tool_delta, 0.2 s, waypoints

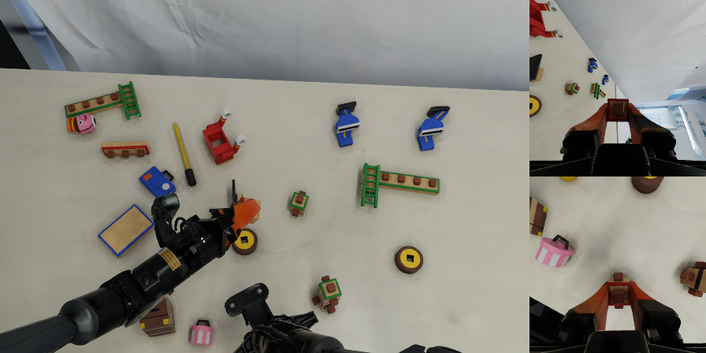R 3 957 173, -12 97 23, 88 0 47, 31. L -29 766 332, 73 18 66, 30 -95 -8, 31. Camera 989, 0 89 46, 100 0 0

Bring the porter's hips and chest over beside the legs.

R500498500501501499469 L500500500500500500469
